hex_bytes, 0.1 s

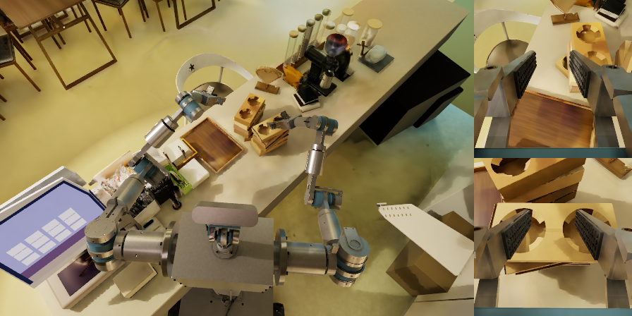R 207 1184 871, -34 75 56, 86 1 52, 54. L -70 1076 935, 35 70 62, 87 0 -49, 41. Camera 1406, 1 87 48, 100 -2 0

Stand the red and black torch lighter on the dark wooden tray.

7F87FE8068008008006688008008008008008008DF
